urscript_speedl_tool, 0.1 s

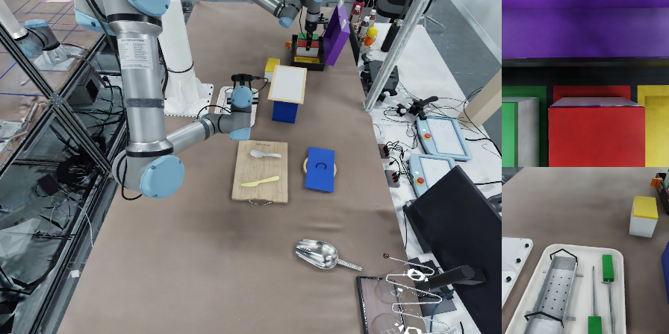R -33 818 928, -2 71 70, 100 1 2, 45. L 373 931 1587, 3 100 -1, -12 -1 -99, 71. Camera 994, 1 82 57, 100 -1 0

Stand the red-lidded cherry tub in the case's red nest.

speedl(in_tool([0.000, 0.000, 0.000, 0.00, 0.00, 0.00]), a=5) # right
rq_move(124) # right
speedl(in_tool([0.004, 0.001, -0.001, 0.00, 0.00, 0.00]), a=5) # left
rq_move(164) # left
